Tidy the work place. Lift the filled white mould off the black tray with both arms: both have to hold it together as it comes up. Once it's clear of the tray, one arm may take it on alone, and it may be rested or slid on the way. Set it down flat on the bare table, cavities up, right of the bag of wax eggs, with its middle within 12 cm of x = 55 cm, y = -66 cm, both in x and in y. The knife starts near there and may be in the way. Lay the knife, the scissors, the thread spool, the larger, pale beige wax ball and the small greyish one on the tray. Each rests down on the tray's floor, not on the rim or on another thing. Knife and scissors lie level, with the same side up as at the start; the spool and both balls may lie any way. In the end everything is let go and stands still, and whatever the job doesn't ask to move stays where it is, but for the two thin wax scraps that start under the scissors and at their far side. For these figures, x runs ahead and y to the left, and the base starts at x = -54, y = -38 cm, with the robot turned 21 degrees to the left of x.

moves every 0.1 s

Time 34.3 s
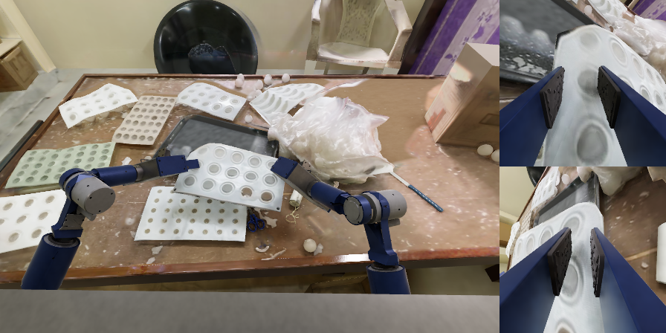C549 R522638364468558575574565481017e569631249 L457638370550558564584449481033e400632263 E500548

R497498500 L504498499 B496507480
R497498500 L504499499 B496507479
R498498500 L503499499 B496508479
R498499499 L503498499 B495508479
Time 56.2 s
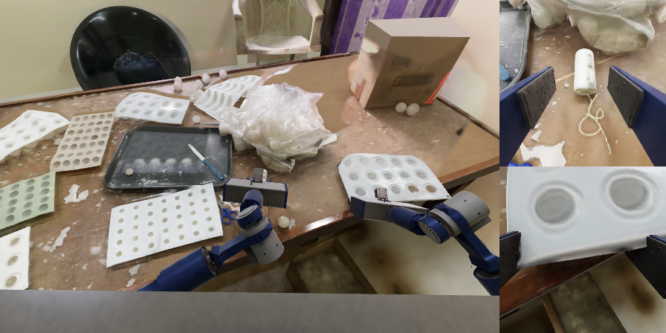C549 R593661351507575566599501488087e636618251 L509648363510565575599500486054e446621264 E500548

R531500514500488499500 L503499501e512498487
R527499513500490499500
R522499511500493499500
R511492498500496500500
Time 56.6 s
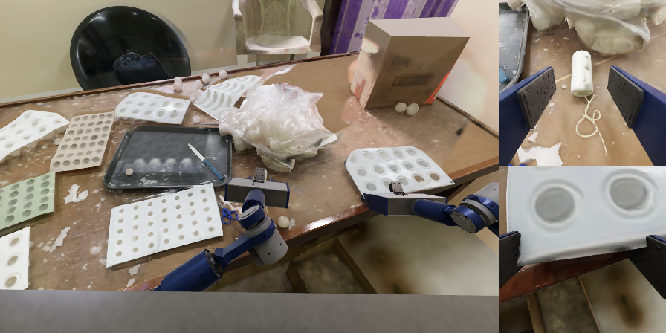C549 R603660355499575566600500501087e651606250 L509648363510565576599500486054e449621261 E500548

R504483486 Le507499491
R506476480 Le509499489
R511472477e525470491
R521470477e533449490
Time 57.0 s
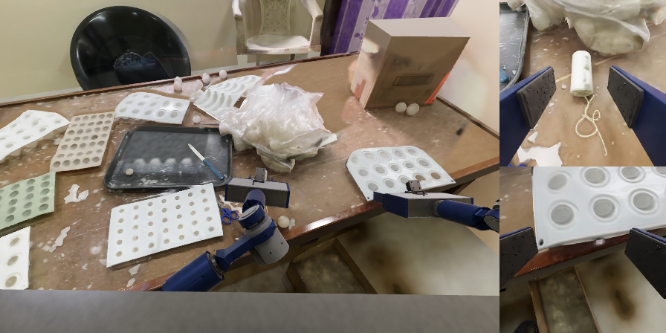C549 R607648348499574567600501501087e660592248 L510648363510565575599500486054e451620259 E500548

R529469477
R524477482
R516486487 Le507498491
R509493494 Le507499492
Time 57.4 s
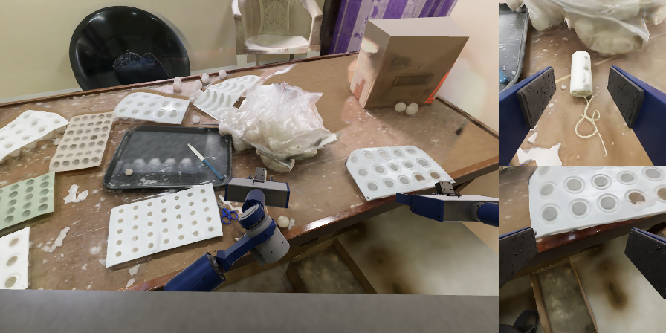C549 R616639340499575566600501500087e671553252 L510648363510565576599500486054e452620258 E500548

R505498499
hold
hold
hold
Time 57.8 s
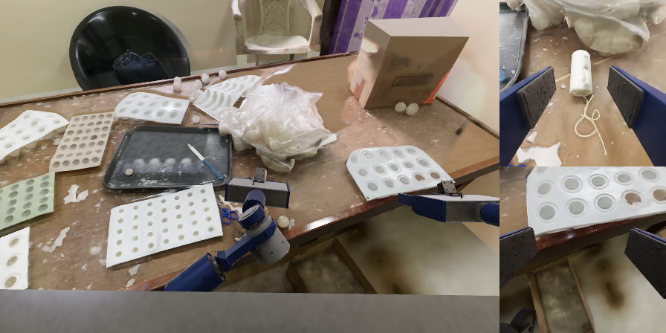C549 R616639340499575566600500501087e670549252 L510649363510565575599500486054e452620257 E500548

hold
hold
hold
L501510509
L501519517
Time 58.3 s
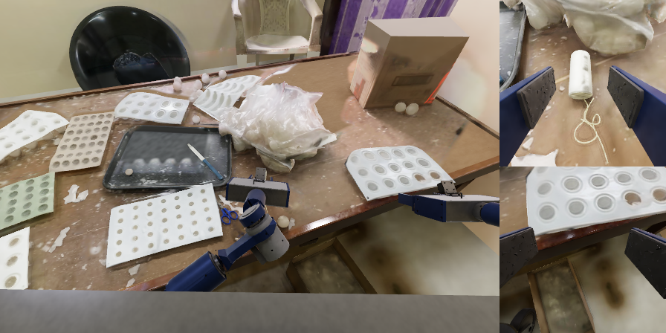C549 R616639340499575566600500501087e670549252 L510651365510565576599500486054e452619259 E500548

L501519519
L501519518
L501517515
L501515513
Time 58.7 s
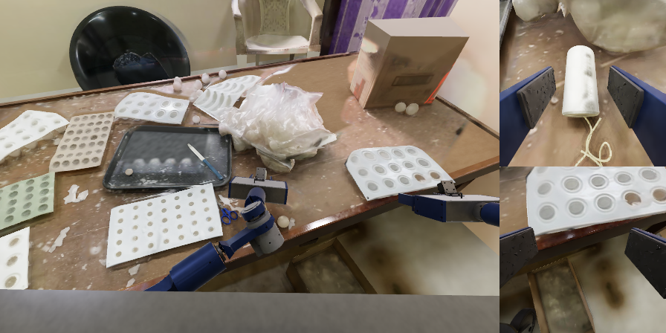C549 R616639340499575566600500501087e670549252 L511659372510565575599500486054e452618263 E500548

L501507507500500500468
L500501502500500500468
L500500500500500500489
L500500500500500500491
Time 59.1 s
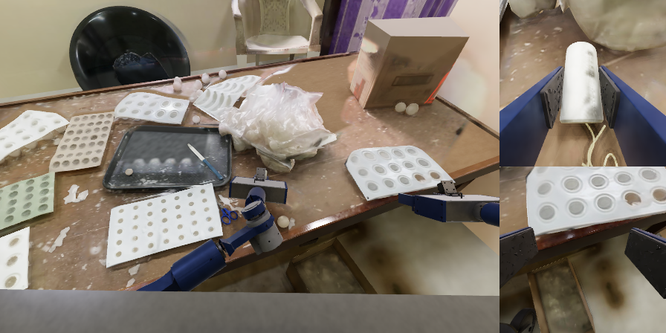C549 R616639340499575566600500501087e670549252 L511661373510565575599500486032e452617265 E500548

L500500500500500500491
L500500500500500500491
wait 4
L501487498
L502474495
L486473500501495499490
L469478505500489499490
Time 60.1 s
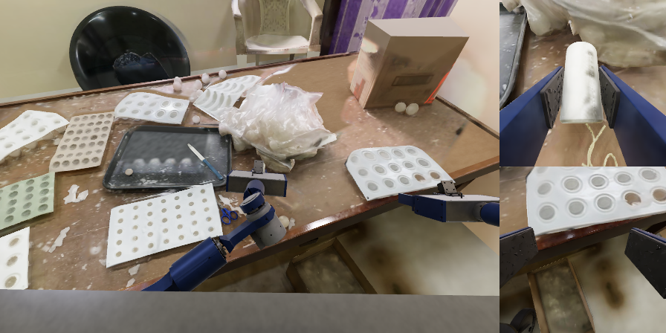C549 R616639340499575566600500501087e670549252 L506651373506565576600500492032e453617264 E500548

L453488511500484500490
L442496516500481500490
L439498517500481500490
L439498517500481500490
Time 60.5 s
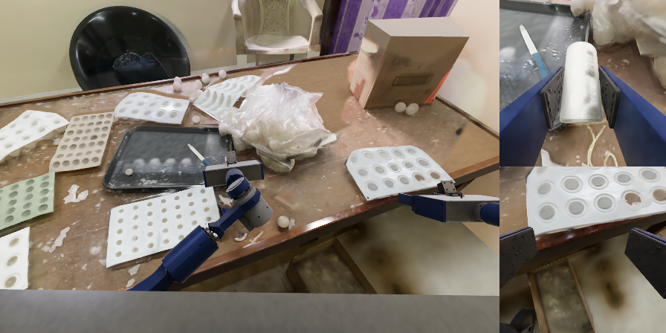C549 R616639340499575566600500501087e670549252 L482649380485565575598499520032e451616267 E500548

L439499517500480501490
L439497518501480501490
L439496518501480500490
L438498518500480500490
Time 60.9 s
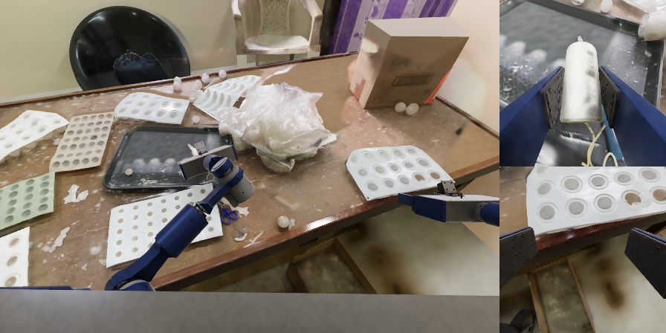C549 R616639340499575566600500501087e670549252 L458649387465565568589499546032e449614274 E500548

L446502516500483500490
L454505514500485500490
L475517508500492500490
L493527503
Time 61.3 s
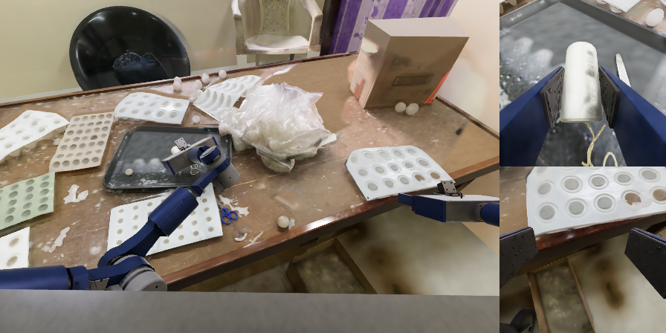C549 R616639340499575566600500501087e670549252 L440654393452564560577499563032e445610283 E500548

L498524500
L499515500
L500507500500500500517
L500502500500500500517
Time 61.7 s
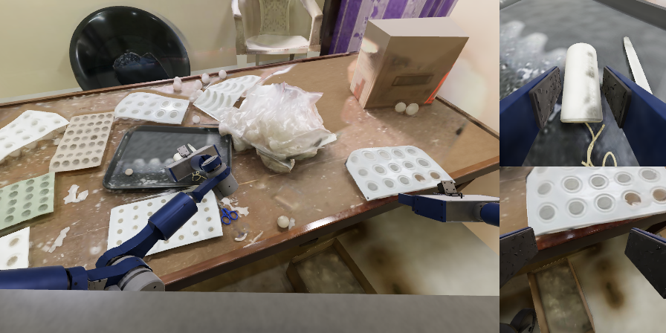C549 R616639340499575566600500501087e670549252 L440660392452565559578500563043e444610283 E500548

L500500500500500500505
hold
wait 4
L505488494
L510476488
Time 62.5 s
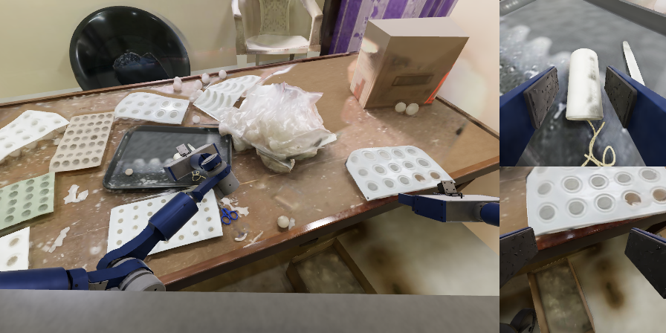C549 R616639340499575566600500501087e670549252 L440656391452565559577500563048e445611281 E500548

L521469481499506500500
L530467475498513500500
L539468470496519500500
L545469466495524500500
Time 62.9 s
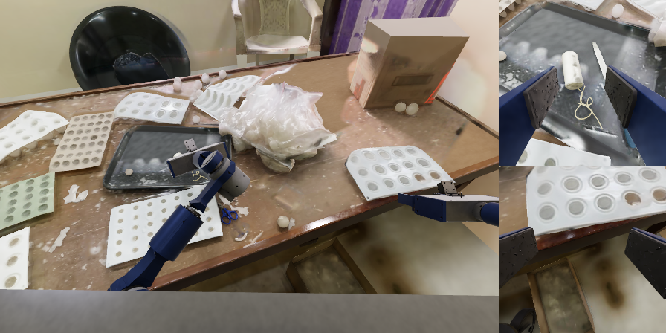C549 R616639340499575566600500501087e670549252 L455640380466567566590503543048e450615270 E500548

L550477463495527500500
L551485461495528500500
L553498460494529500500
L554507459494529500500
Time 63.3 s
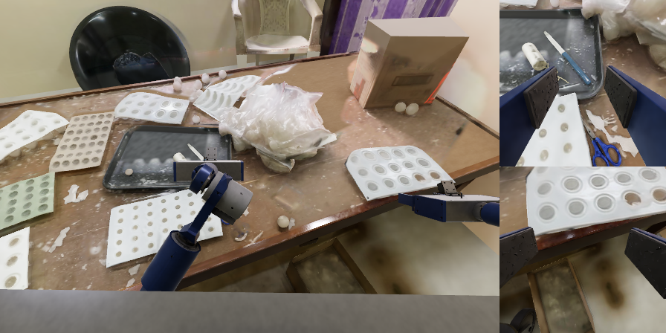C549 R616639340499575566600500501087e670549252 L478635363496572569600506499048e452620259 E500548

L554513459494529500500
L553516460494530500500
L553516460494530500500
L553516460494529500500
